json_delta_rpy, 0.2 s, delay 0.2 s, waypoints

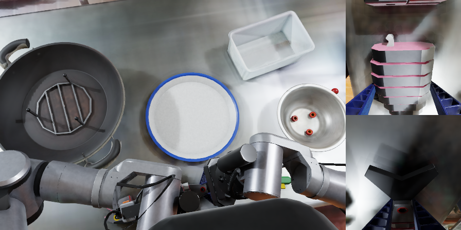R 190 -82 15, -2 26 -97, -100 -8 0, 29. L 179 17 19, 0 0 -100, 100 9 0, 78. Camera 155 11 838, 30 -5 -95, -17 -99 0

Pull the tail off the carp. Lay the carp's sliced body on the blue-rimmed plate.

{"right": {"position": {"x": 2.6, "y": -18.4, "z": 0.5}, "rotation": {"roll": 0.3, "pitch": -0.1, "yaw": -0.6}, "grip": 0.00}, "left": {"position": {"x": -0.7, "y": 0.5, "z": -0.5}, "rotation": {"roll": 0.1, "pitch": 0.1, "yaw": 0.1}, "grip": 0.36}}
